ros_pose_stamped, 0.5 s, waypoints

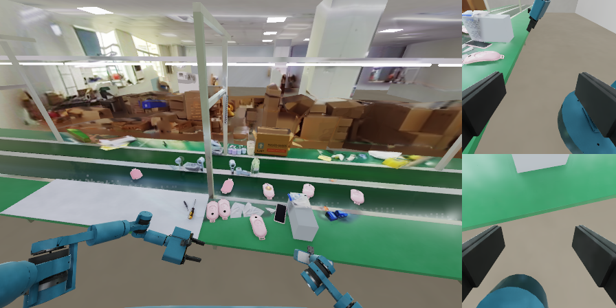R 485 -393 91, 50 -18 -85, -35 -94 -1, 68. L 474 139 169, -8 -93 -36, -100 8 0, 68. Base. Camera 53 -4 949, 87 0 -50, 0 -100 1
right_pose: {position: {x: 0.4853, y: -0.3927, z: 0.0906}, orientation: {x: 0.947, y: -0.169, z: 0.270, w: 0.046}}
right_gripper: {position: 0.0681}
left_pose: {position: {x: 0.4743, y: 0.1393, z: 0.1688}, orientation: {x: 0.558, y: -0.607, z: 0.384, w: 0.415}}
left_gripper: {position: 0.0683}
base: {forward: 0.0000, left: 0.0000, turn_left: 0.000}

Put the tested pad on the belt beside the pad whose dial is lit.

right_pose: {position: {x: 0.4854, y: -0.3926, z: 0.0908}, orientation: {x: 0.947, y: -0.170, z: 0.270, w: 0.046}}
right_gripper: {position: 0.0673}
left_pose: {position: {x: 0.4744, y: 0.1394, z: 0.1689}, orientation: {x: 0.558, y: -0.607, z: 0.384, w: 0.415}}
left_gripper: {position: 0.0674}
base: {forward: 0.0091, left: -0.0008, turn_left: 0.049}
